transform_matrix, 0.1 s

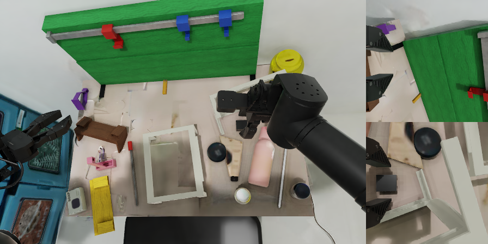R 409 -227 31, -1 26 -97, 100 0 -1, 58. L 400 324 180, 75 -35 -56, -42 -91 0, 40. Camera 150 -205 829, 32 21 -93, 3 -98 -21
right matrix: -0.001 1.000 -0.008 0.409 0.966 0.003 0.259 -0.227 0.259 -0.008 -0.966 0.031; gripper: 0.058
left matrix: 0.506 -0.424 0.751 0.400 -0.236 -0.905 -0.353 0.324 0.830 0.002 -0.558 0.180; gripper: 0.040

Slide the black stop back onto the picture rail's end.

right matrix: -0.003 1.000 -0.007 0.409 0.966 0.004 0.258 -0.224 0.258 -0.007 -0.966 0.023
left matrix: 0.506 -0.426 0.750 0.400 -0.236 -0.905 -0.354 0.324 0.830 0.002 -0.558 0.180; gripper: 0.041
